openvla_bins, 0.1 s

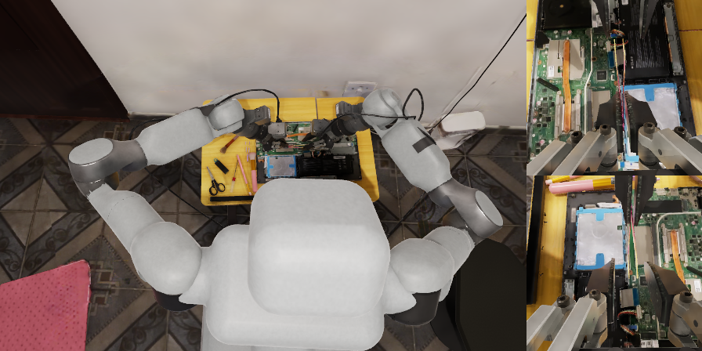R 132 -100 1252, -58 25 77, -1 -95 30, 27. L 74 -96 1274, 57 23 79, 4 95 -30, 4. Camera 1285, 0 -30 -95

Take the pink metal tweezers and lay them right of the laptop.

128 127 129 127 128 125 67 128 128 128 128 128 128 0
